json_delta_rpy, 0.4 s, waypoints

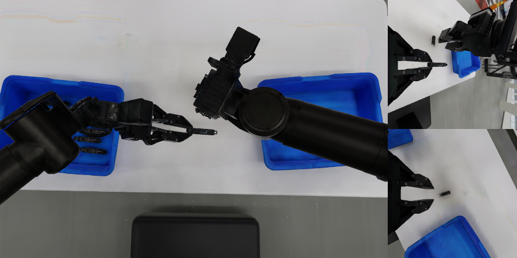R 480 -47 111, 16 -7 -99, -45 -89 0, 29. L 403 29 115, -4 -79 -61, -100 6 0, 13. Camera 300 8 851, 14 0 -99, 2 -100 0

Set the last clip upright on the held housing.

{"right": {"position": {"x": 22.4, "y": -9.1, "z": -34.8}, "rotation": {"roll": -3.4, "pitch": -6.3, "yaw": 12.4}, "grip": 0.29}, "left": {"position": {"x": 3.7, "y": 10.6, "z": 0.0}, "rotation": {"roll": 0.1, "pitch": -0.3, "yaw": -16.5}, "grip": 0.00}}
